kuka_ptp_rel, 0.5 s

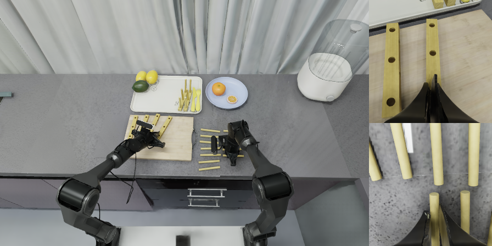R joints 13 98 -73 2 69 -74, 308 -215 18, 0 0 -100, 100 -4 0, 8. L joints -22 91 -53 -53 7 54, 399 113 48, 68 -35 -65, -45 -89 0, 0. Camera -137 -38 942, 56 2 -83, 0 -100 -3

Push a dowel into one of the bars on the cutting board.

R: PTP_REL {A1 10.77, A2 -12.62, A3 4.85, A4 -6.25, A5 -22.43, A6 27.51}
R: GRIP(0.0)
L: PTP_REL {A1 2.50, A2 -6.81, A3 -1.20, A4 14.70, A5 15.59, A6 -6.73}
